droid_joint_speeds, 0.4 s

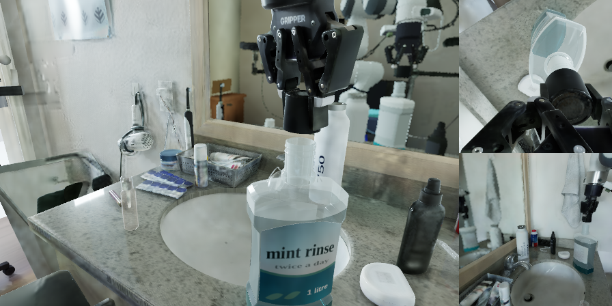R joints -11 -34 -11 -140 -7 116 -2, 378 -174 294, 14 -5 -99, 31 95 0, 42. Camera 85 -356 363, 65 68 -33, 72 -69 0

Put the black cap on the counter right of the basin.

[0.00, 0.00, 0.00, 0.01, 0.00, 0.00, 0.00, 0.97]
